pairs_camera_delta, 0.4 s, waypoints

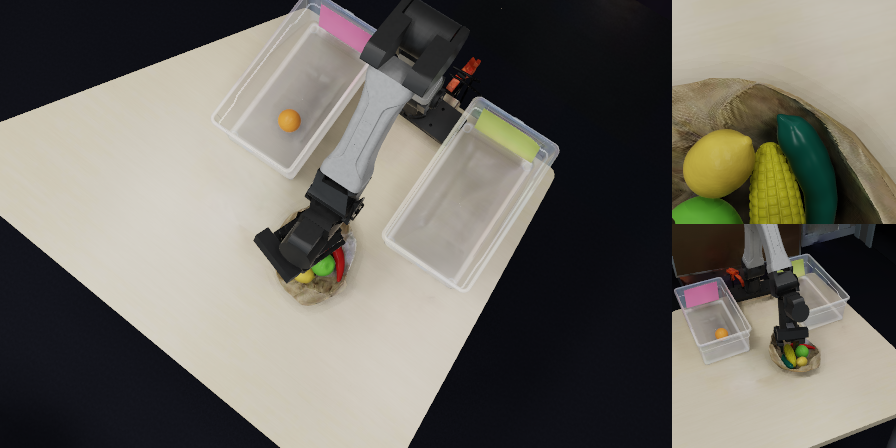R -34 28 1081, -30 39 87, -62 -77 13, 37. Camera 1092, 0 -17 -99

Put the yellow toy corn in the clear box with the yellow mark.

position x=+1 y=+0 z=+0 rotation rx=-0.2 ry=+0.2 rz=-0.8 grip=-20
